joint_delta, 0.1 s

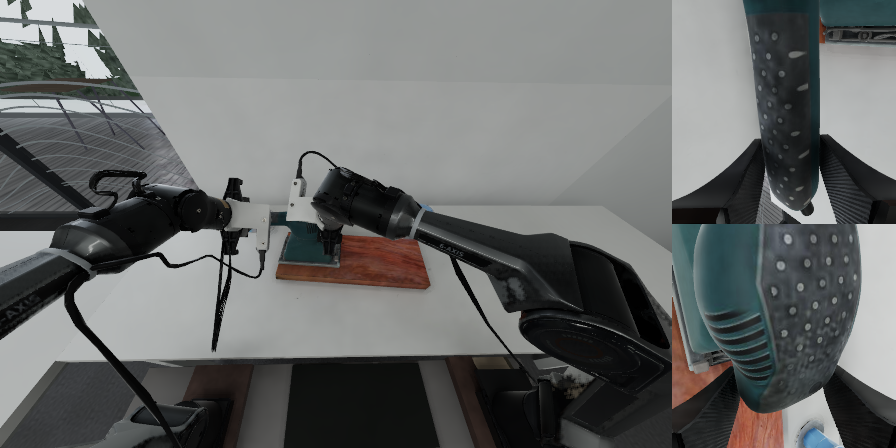R joints 55 119 -109 -27 65 -25, 360 55 177, 54 5 -84, 84 -8 54, 60. L joints -6 77 -57 4 33 81, 368 267 188, 66 0 -76, -75 3 -66, 37. Camera 32 55 526, 68 -3 -73, -2 -100 2

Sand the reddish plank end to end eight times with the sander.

R501502495507505499522 L500500501506503489520
